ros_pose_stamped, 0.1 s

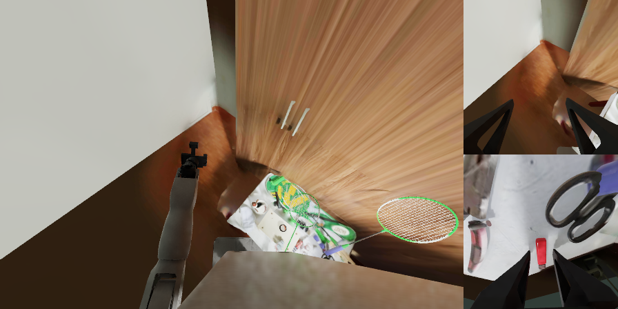R -26 -516 17, -5 -8 -100, 37 -93 6, 40. L 585 291 470, 76 9 -64, -1 -99 -15, 89. Base. Camera 163 62 1208, 50 3 -86, 1 -100 -3
right_pose: {position: {x: -0.0260, y: -0.5159, z: 0.0174}, orientation: {x: 0.981, y: 0.188, z: -0.031, w: 0.035}}
right_gripper: {position: 0.0401}
left_pose: {position: {x: 0.5847, y: 0.2911, z: 0.4698}, orientation: {x: -0.906, y: 0.036, z: -0.417, w: 0.065}}
left_gripper: {position: 0.0891}
base: {forward: 0.0000, left: 0.0000, turn_left: 0.000}

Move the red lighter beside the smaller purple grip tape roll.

right_pose: {position: {x: -0.0269, y: -0.5153, z: 0.0172}, orientation: {x: 0.980, y: 0.191, z: -0.032, w: 0.034}}
right_gripper: {position: 0.0328}
